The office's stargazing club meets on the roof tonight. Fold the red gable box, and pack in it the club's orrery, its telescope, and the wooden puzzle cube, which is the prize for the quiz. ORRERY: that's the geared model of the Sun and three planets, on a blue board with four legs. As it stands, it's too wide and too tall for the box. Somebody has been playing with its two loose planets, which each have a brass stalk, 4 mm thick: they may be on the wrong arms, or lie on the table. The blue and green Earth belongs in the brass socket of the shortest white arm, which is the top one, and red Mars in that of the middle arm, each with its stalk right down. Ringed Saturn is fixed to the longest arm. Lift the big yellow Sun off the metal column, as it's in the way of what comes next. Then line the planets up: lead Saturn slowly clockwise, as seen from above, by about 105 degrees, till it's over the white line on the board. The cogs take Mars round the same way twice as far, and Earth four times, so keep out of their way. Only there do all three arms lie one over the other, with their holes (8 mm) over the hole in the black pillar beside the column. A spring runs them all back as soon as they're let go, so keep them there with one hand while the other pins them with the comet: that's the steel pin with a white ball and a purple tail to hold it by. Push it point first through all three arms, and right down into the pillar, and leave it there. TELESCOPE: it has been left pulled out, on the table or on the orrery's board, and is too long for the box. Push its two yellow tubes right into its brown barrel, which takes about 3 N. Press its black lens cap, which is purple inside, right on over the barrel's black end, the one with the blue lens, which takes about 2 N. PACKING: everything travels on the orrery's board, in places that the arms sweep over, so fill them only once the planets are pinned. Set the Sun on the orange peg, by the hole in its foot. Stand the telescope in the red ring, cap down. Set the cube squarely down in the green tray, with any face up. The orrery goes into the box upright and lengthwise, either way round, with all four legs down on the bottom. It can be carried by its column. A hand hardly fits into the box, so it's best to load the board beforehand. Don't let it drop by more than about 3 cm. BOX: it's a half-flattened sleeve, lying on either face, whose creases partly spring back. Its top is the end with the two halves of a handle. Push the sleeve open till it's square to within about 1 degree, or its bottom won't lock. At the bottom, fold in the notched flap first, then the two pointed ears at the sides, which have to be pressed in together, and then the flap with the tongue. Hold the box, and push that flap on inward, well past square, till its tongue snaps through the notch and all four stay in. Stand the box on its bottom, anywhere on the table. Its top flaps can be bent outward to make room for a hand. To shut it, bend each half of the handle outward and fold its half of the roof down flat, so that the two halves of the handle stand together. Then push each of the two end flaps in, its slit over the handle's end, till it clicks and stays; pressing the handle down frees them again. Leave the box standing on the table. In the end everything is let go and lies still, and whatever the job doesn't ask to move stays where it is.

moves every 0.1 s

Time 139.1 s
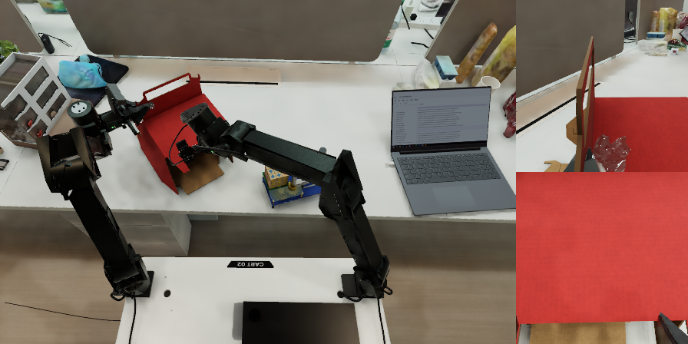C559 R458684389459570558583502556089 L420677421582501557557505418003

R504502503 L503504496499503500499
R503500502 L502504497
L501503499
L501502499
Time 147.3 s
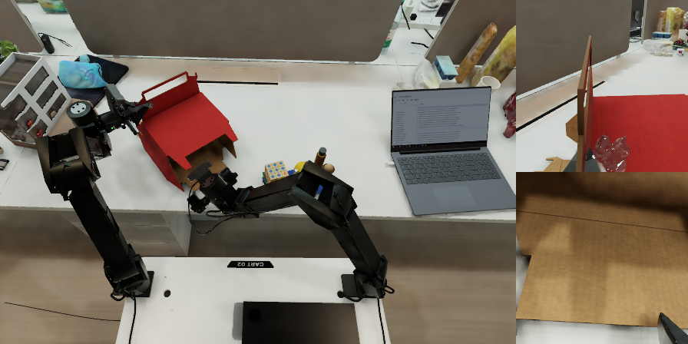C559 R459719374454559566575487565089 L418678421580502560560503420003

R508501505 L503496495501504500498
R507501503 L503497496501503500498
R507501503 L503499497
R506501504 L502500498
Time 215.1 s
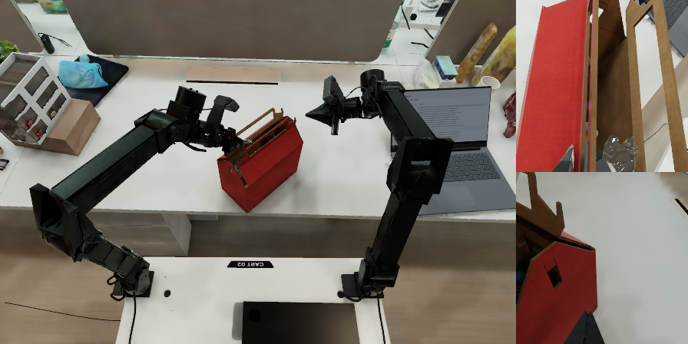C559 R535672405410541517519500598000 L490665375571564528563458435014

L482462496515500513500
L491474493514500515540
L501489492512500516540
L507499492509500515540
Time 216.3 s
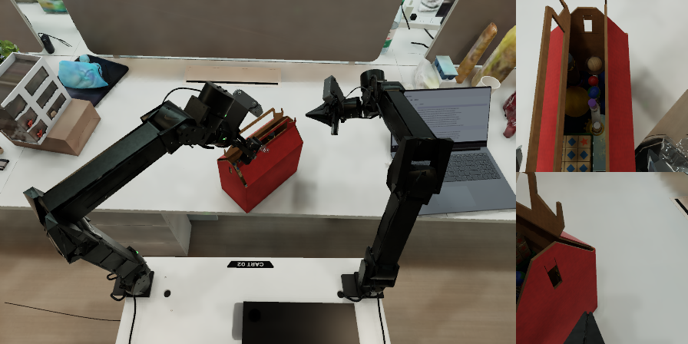C559 R535672405410541517519500598000 L494655369549575545569499427080

L498500502
hold
hold
hold
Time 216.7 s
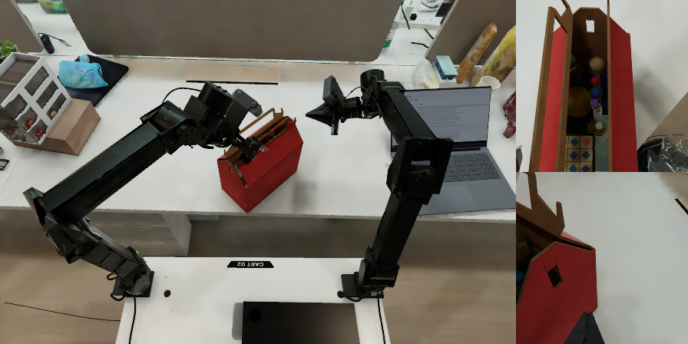C559 R535672405410541517519500598000 L494655369549574546569499427080

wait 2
L502506502499500502500
R500500501 L503512504497500503500
L506523507495500506500
L508531508493500507500
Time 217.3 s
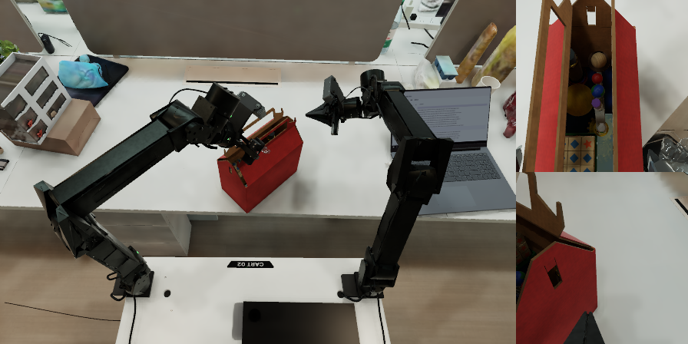C559 R535672405410541517519500598000 L496661371545578543569500428080

L508529507493499508460
L506523506494499507460
L504516505495500505471
L504515503495500505490
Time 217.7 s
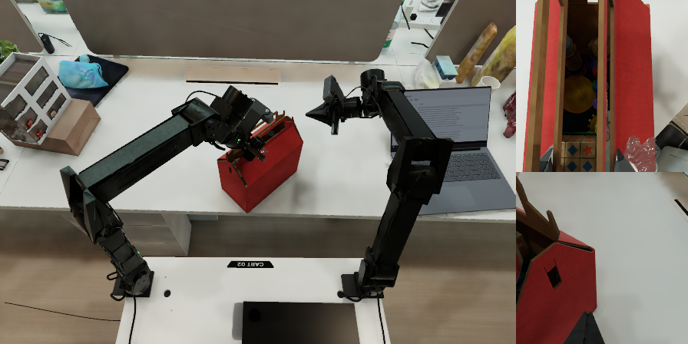C559 R535672405410541517519500598000 L498669374538584538569501428039

L505515502495500504477
L504516502495500504479
L503514501496500503482
L503512501498500502491
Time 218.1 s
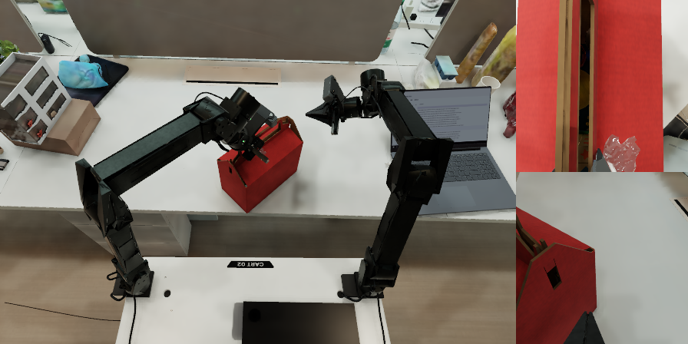C559 R535672405410541517519500598000 L499675375534588533569501428013

L503512501499500501495
L503512502
L502513502
L500513500
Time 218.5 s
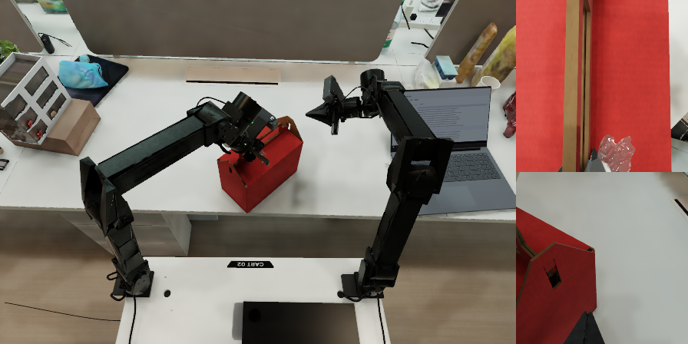C559 R535672405410541517519500598000 L500679376534588534569501428009

L500509499
L500505499
L498498497500500500508
L496493496501500498508
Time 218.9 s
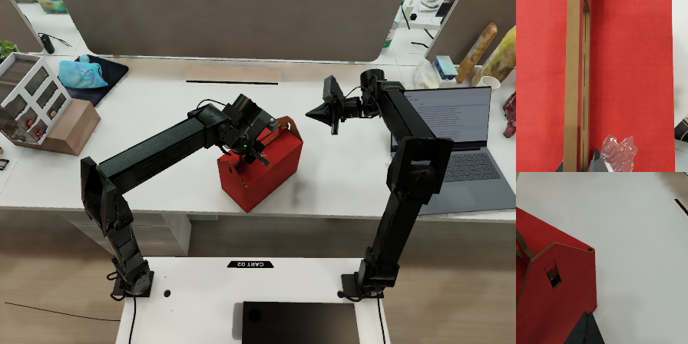C559 R535672405410541517519500598000 L499679375534588534569501428014

L492475492504500494505
L489459489508500491500
R493502492 L482461482511500487511
R486503484 L477472476513500485510
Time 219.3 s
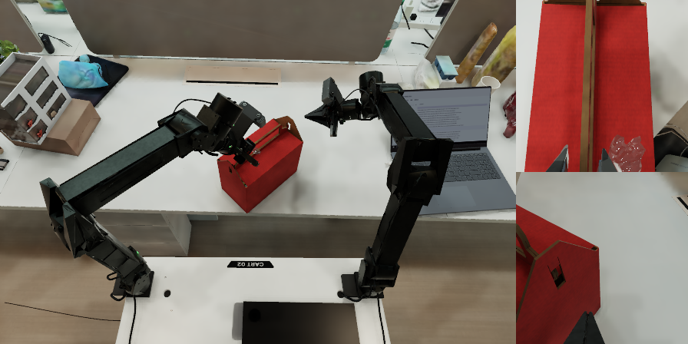C559 R534674403410541516519501598000 L493667369544578544570501428023

R483501483500500499500 L471485471514500484505
R485499487 L469491469516500482500
R492499493 L477507476512501486500
R498499498 L488519485507501491500
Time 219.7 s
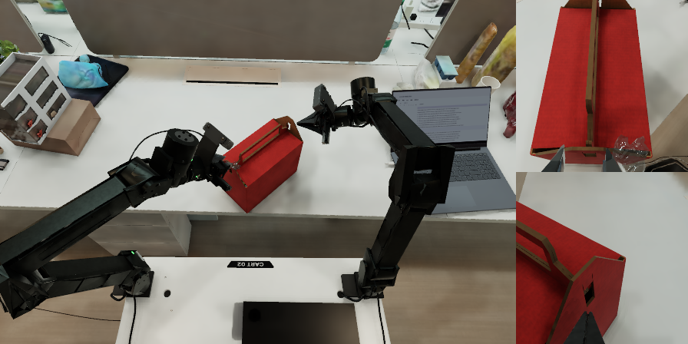C559 R529674398410542516518502598000 L481667358556560557570501429026

L495526493503501496500
L498524496
R501498501 L501512498
R501498501 L502502499
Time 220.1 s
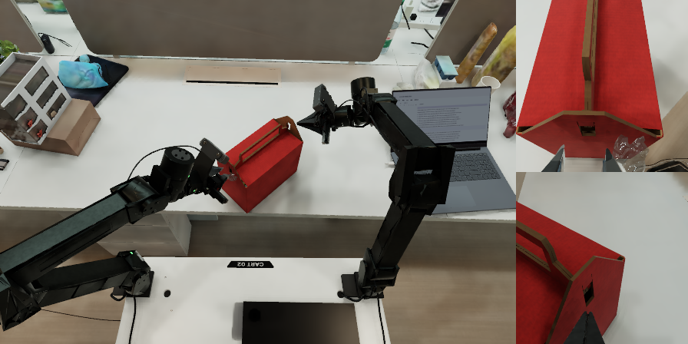C559 R529674398411542516519501598000 L479675357557558558570501429026

L503498500
L502499499
L502500499
L502500499
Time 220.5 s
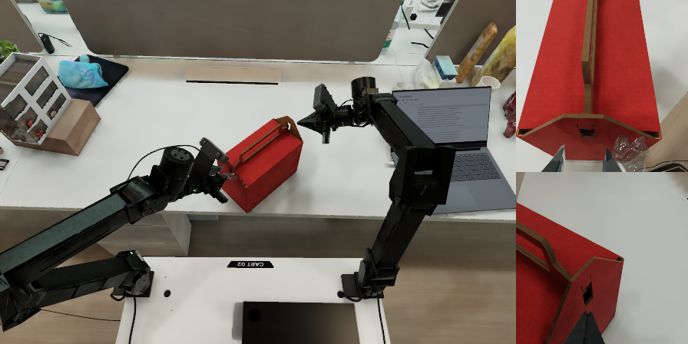C559 R529674398411542517519501598000 L480675357558557558570501429026

hold
hold
hold
hold
R498500497 L503499503
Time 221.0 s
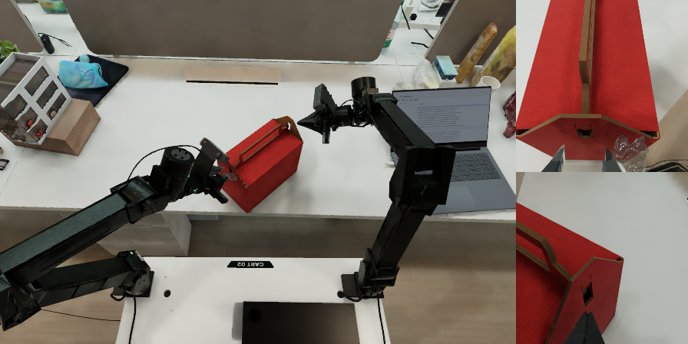C559 R529674398411542517519501598000 L480675357558558557570501428026

R495500495499501500500 L507499506499501500500
R491500492 L510498509
R488500490 L511498511
R488501490 L512500512
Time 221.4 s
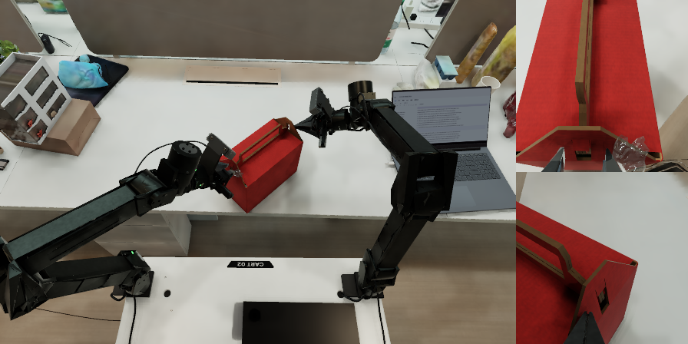C559 R526674394411542517520501598000 L484675360558559556569500428026

R489501491 L512501512
R490501493 L509500510
R492500494 L507498507
R495500497 L504499504
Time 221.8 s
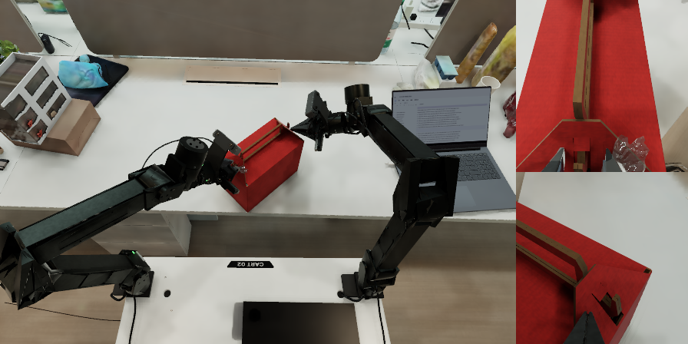C559 R524674393411542519521500598000 L486676363558559556569500428026

R495501496 L503499503
R498500499 L499498499
R502498502 L495497496
R511495510 L485493487
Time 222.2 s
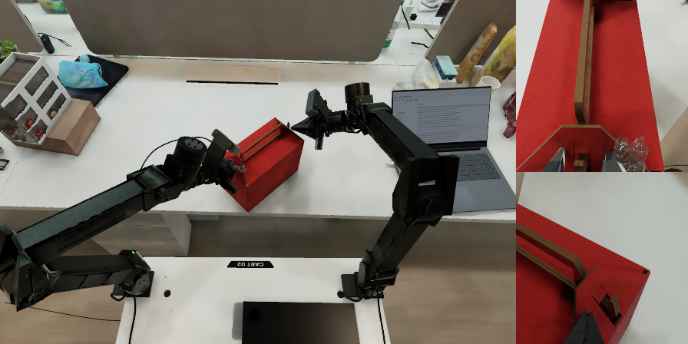C559 R525673394411543518521501598000 L485674362559557557569500428026

R518492516 L477491479
R521489517 L476492478
R518488514 L479495481
R514490511 L483498484498501502500
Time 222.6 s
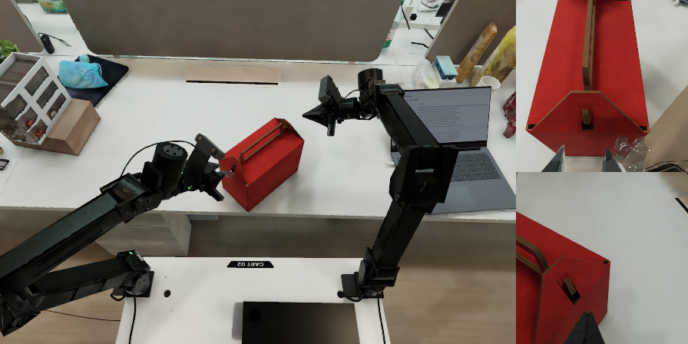C559 R533669402412543519522501598000 L478669355560556557569500428026

R510492507 L486498487
R506495504 L491499491
R504496503 L492499493
R503496503 L493498493
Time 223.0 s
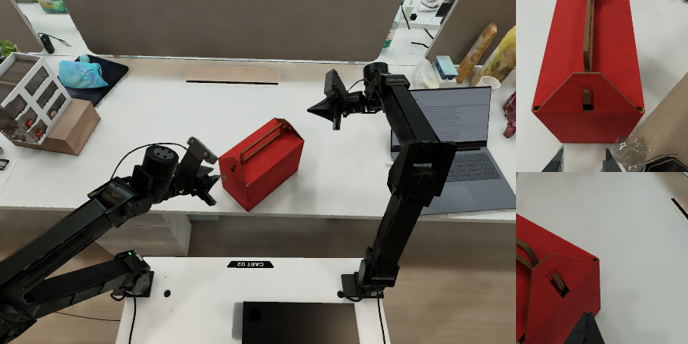C559 R536667404412543518521501598000 L474668351560557556569500427026

R504496503 L493497493
R503496503 L494498494
R503497503 L494498494
R503497503 L494498494
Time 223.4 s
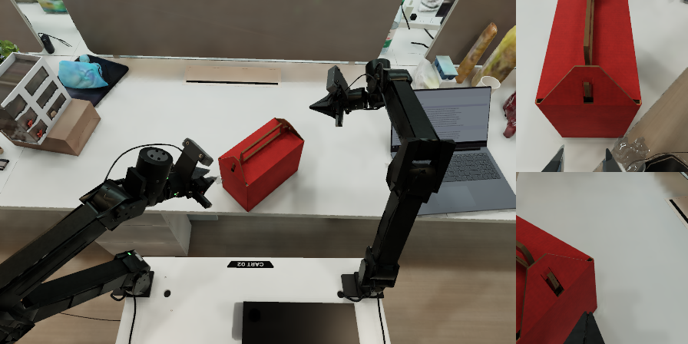C559 R538666406411543518520501598000 L472666349560557556569500427026

R503496502 L494498495
R501497501 L496500496
L497501498
L498501499
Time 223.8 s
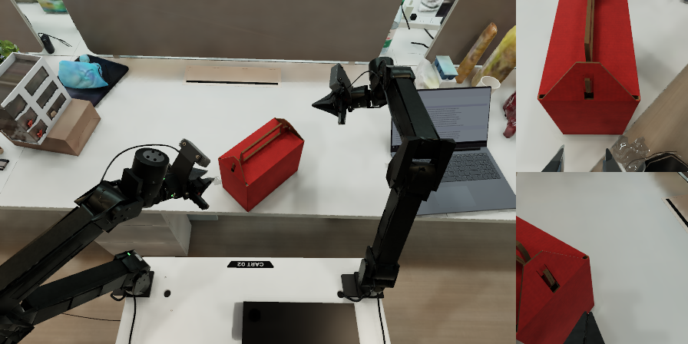C559 R539665407412543518521501598000 L471666348560557556569500427026

R498499499
R498499499
hold
hold
